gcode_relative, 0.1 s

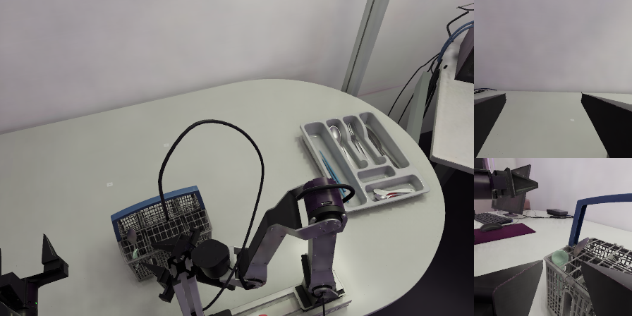R 178 59 144, 62 76 -21, 78 -62 5, 45. L 238 292 232, 100 0 1, 0 -100 3, 89. Camera -213 -5 867, 62 -23 -75, -34 -94 0

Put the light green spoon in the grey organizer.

T1 G91 G1 X0.4 Y0.7 Z-0.6 A0.0 B0.0 C0.0 S44.9
T2 G91 G1 X0.0 Y0.0 Z0.0 A0.0 B0.0 C0.0 S89.4
